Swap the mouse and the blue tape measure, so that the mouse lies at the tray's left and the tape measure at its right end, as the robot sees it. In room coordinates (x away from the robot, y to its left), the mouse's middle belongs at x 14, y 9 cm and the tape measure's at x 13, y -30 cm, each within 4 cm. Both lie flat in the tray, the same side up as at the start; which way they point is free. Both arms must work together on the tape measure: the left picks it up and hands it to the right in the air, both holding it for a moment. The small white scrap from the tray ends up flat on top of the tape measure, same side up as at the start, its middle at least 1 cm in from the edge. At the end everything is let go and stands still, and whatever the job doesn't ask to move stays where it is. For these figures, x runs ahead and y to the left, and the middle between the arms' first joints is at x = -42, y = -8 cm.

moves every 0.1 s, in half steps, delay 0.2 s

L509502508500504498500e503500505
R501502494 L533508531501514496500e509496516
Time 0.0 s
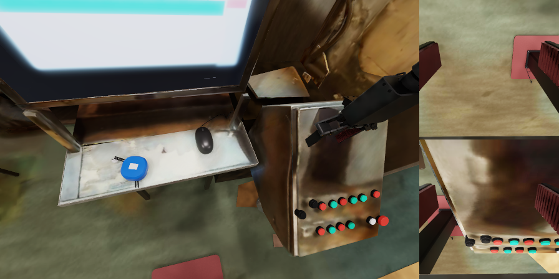C560 R586602306498600505598501519088e621571264 L370604239500600496598501520086e353575199

R501502494 L564518558502526492500e518492530
L592526580502538488500e528488544
L616532595503546486500e536482554
L633538602504550489500e542476564
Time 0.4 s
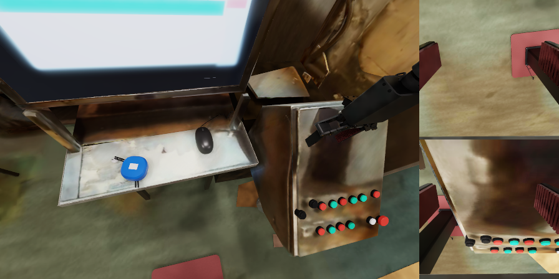C560 R586602306498600505598501519087e621571264 L381608250505600496600495500086e356574204

L638542607506552491500e550470567
L637542611508552491500e554464568
L629542609511550494500e554460566
L613540606515546497500e554460558
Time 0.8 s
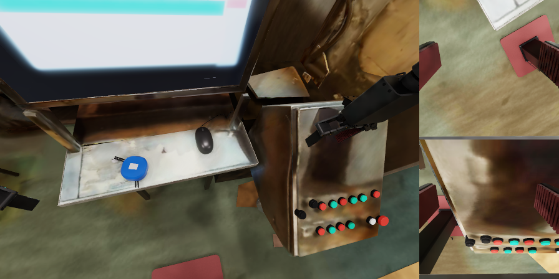C560 R586602306498600505598501519087e621571264 L410617272511599497591488461086e365568216

L594534600516542501500e553460551
L575528593516534503500e548460544
L555520580515528505500e540464535
L535514562513520505500e530474524
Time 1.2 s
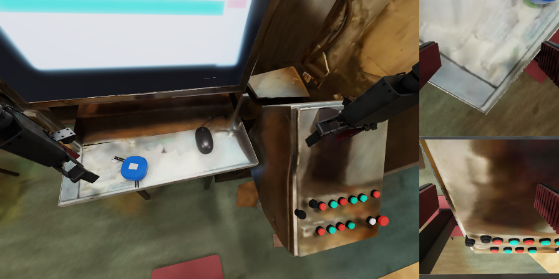C560 R586602306498600505598501519087e621571264 L430625293512599504573494432086e376561227

L521506539508512502500e518484514
L507502516e507492505
L501500504
hold
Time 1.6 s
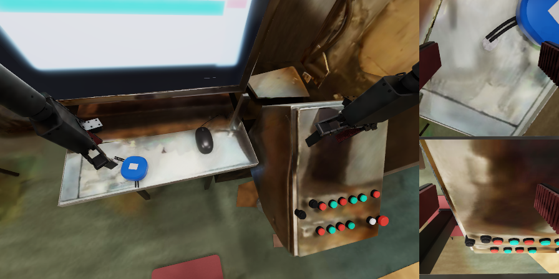C560 R586602306498600505598501519087e621571264 L435627301510599508566500425086e380557231

hold
hold
L502502502500512500460
L504506501500526500460
L502512500500522500460
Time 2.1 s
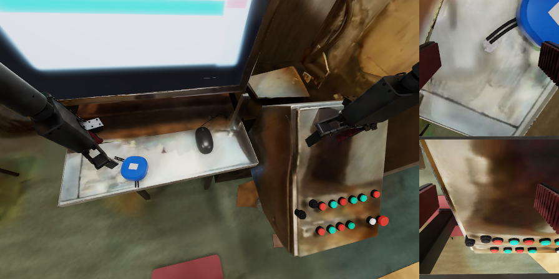C560 R586602306498600505598501519087e621571264 L435627301511599508562500422077e381557231

L502516500502514500477
L500516500500506500500
L498518500
L500518500
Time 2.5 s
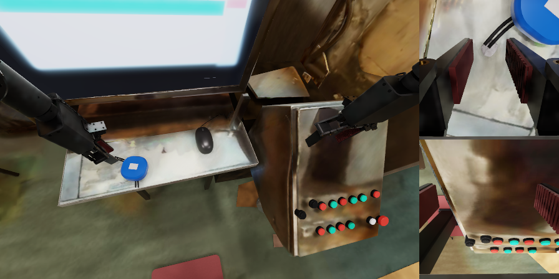C560 R586602306498600505598501519087e621571264 L436630301511599507552500415032e381557231

L500520500
L500518500
L500516500
L500512500
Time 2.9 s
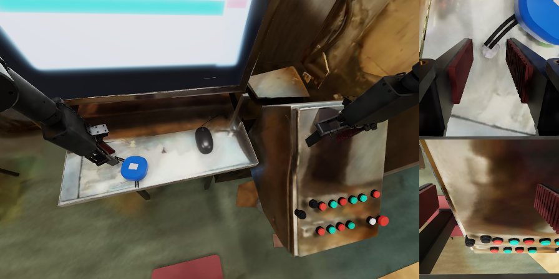C560 R586602306498600505598501519087e621571264 L436634302512599507553500415032e381558230

L500508500
L500508500
L500506500
L498506500
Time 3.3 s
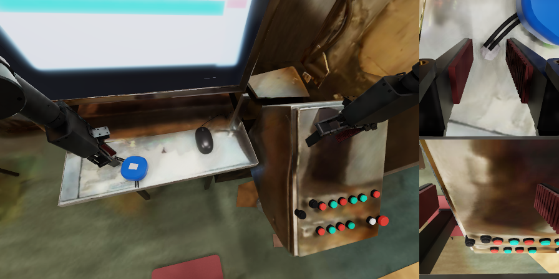C560 R586602306498600505598501519087e621571264 L436635302512599507553500415032e381558230

L498506500
L500508500
L500508500
L500500500
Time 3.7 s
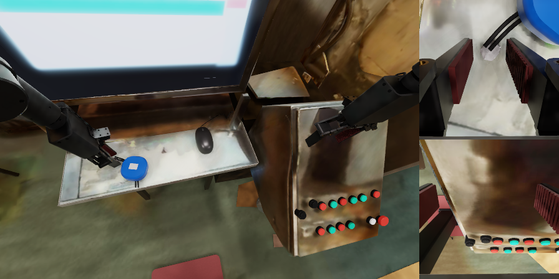C560 R586602306498600505598501519087e621571264 L436636302512599507553500415032e381559230

hold
L500502498
L498500498
L498498500
hold
L500498498
L500496498
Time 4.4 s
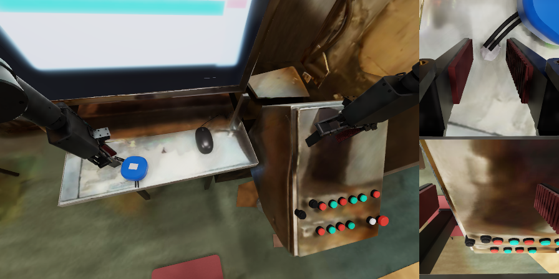C560 R586602306498600505598501519087e621571264 L436636302512599507552500415032e381559230

L500498500500500500479
L500500500500500500479
L500500500500500500486
L500500500500500500493
L500500500500500500493
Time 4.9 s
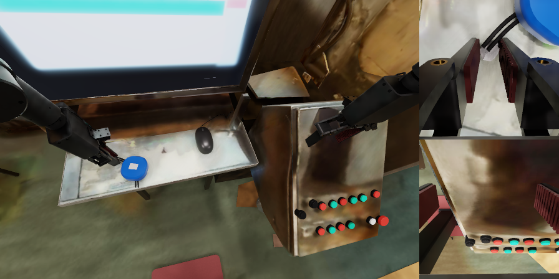C560 R586602306498600505598501519087e621571264 L436636301512599507552500415019e381559230

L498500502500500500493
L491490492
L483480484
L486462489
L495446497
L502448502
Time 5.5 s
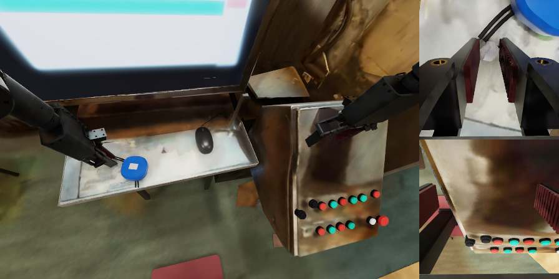C560 R586602306498600505598501519087e621571264 L434632299511599506552499415019e379558230

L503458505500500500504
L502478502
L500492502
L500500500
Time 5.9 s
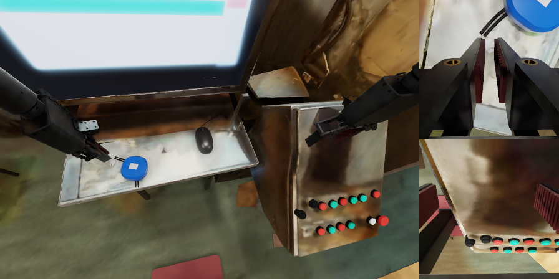C560 R586602306498600505598501519087e621571264 L435623299512599507552500414009e378555231

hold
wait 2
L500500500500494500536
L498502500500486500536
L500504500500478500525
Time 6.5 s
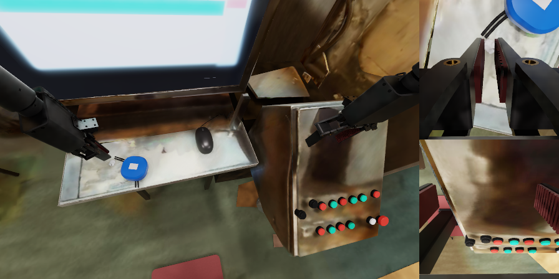C560 R586602306498600505598501519087e621571264 L435623299512599507554499416020e379555231

L500506498500472500507
L500506498500470500500
L500506498500470500500
L500504500500484500500
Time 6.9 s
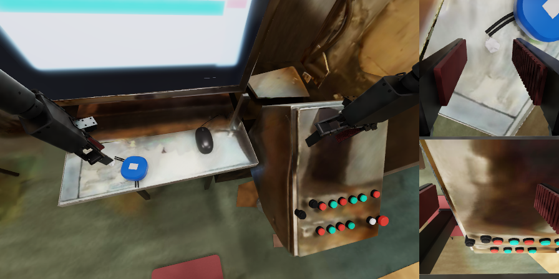C560 R586602306498600505598501519087e621571264 L434624300510599509570499429044e379556230

L500504500500484500500
L500504498500476500500
L500504498500482500500
L502504500502482500500
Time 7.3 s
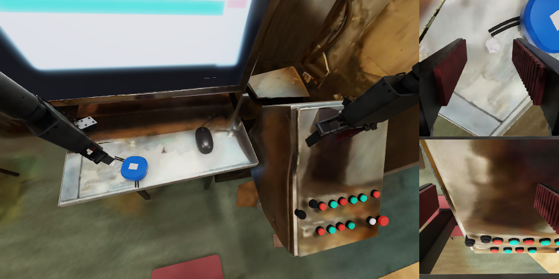C560 R586602306498600505598501519087e621571264 L434625299508599511581499442044e379558230

L500504500502476500500
L500504498500480500500
L500504498500480500500
L500506498500476500500
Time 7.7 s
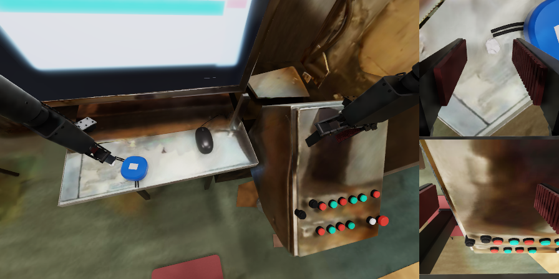C560 R586602306498600505598501519087e621571264 L434625299506599512589500455044e380560229

L500506498500480502500
L502504498500480502500
L502504500500476500500
L500504500500484500500
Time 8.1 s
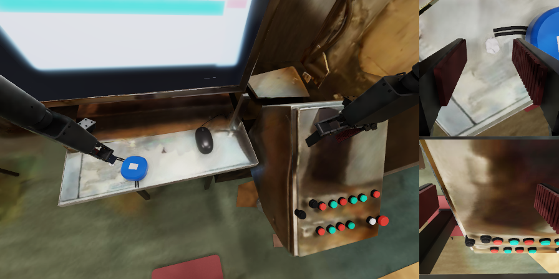C560 R586602306498600505598501519087e621571264 L434626299504599513596500472044e382561229

L500502498500490500500
L500502498500486500500
L500502500500492500500
hold
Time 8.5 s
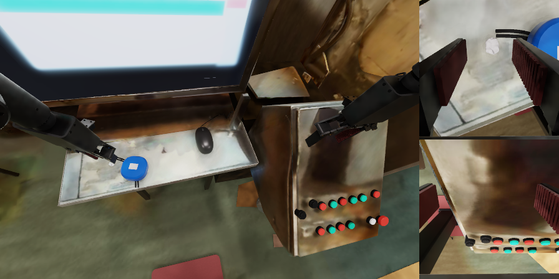C560 R586602306498600505598501519087e621571264 L434627299502599514599500484044e383562228

hold
hold
L502508498494496501486
L503514496487492502486
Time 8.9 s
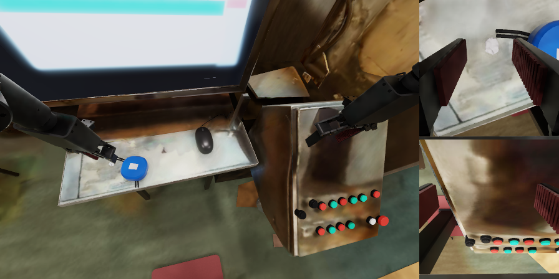C560 R586602306498600505598501519087e621571264 L434627299502599514599500485044e384561229

L505516495487494502491
L505516497487496502500
L502518498492496500500
L502518500
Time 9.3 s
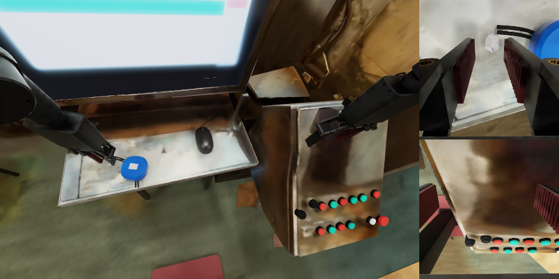C560 R586602306498600505598501519087e621571264 L434631298500600504599500489029e388560230

L502512498
L500512498
L500516500
L500512500
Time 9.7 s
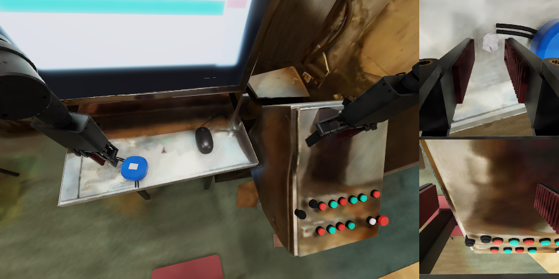C560 R586602306498600505598501519087e621571264 L434633298500600503600500490029e390559231

L500508500
L500508500
L500506500
L500506500
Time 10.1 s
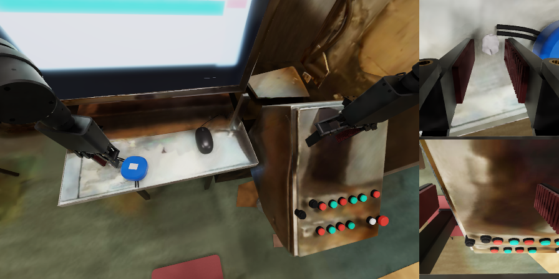C560 R586602306498600505598501519087e621571264 L434635298500600503600500491029e390560231

L500506500
L500508500
L500508500
L500500500
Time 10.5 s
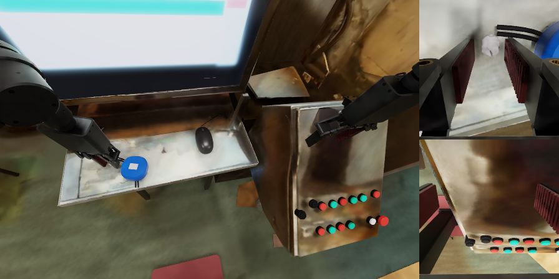C560 R586602306498600505598501519087e621571264 L434636298500600503599500490029e390560230

L500500500
L500502500
L500498498
L498498498
hold
L500498500
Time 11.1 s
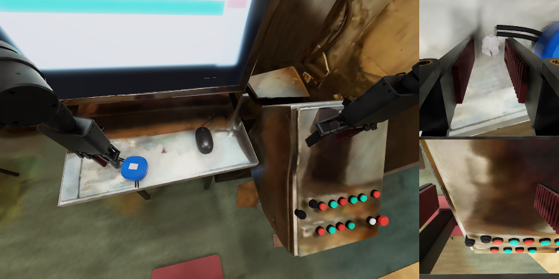C560 R586602306498600505598501519087e621571264 L434636298500600503599500490029e390560230

hold
L500500500500500500482
L500500500500500500482
L500498500500500500488
hold
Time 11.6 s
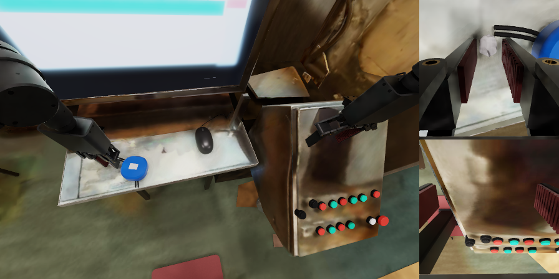C560 R586602306498600505598501519087e621571264 L435636298501600503599500490016e390561230

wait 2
L500488498500500500506
L500474498
L505462495
L505454493
